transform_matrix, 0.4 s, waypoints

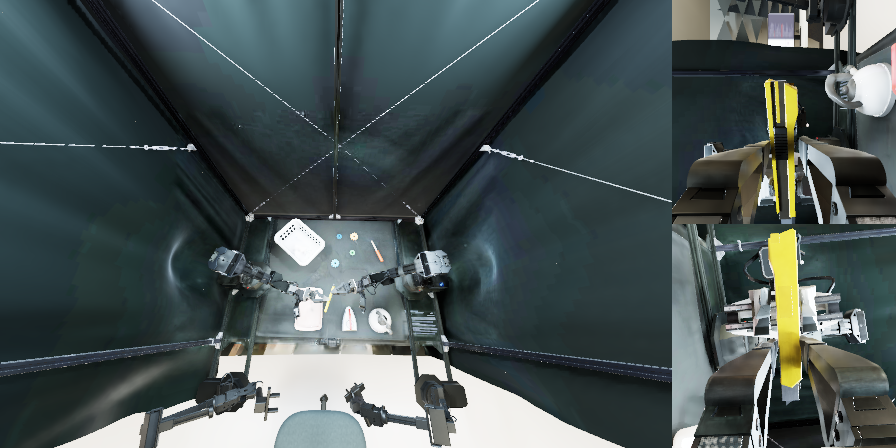R -97 2 228, -34 94 3, 6 -1 100, 16. L -133 29 230, -29 -96 0, 0 0 -100, 20. Camera -241 1 1259, 45 -1 -89, 1 -100 2
right matrix: -0.938 0.057 -0.341 -0.097 -0.342 -0.009 0.940 0.002 0.050 0.998 0.028 0.228; gripper: 0.016
left matrix: -0.957 -0.004 -0.290 -0.133 0.290 0.001 -0.957 0.029 0.004 -1.000 0.000 0.230; gripper: 0.020

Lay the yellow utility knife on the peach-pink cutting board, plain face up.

right matrix: -0.937 0.057 -0.345 -0.098 -0.345 0.007 0.938 0.001 0.056 0.998 0.013 0.221; gripper: 0.000
left matrix: -0.958 -0.003 -0.288 -0.132 0.288 0.002 -0.958 0.029 0.004 -1.000 -0.001 0.231; gripper: 0.044
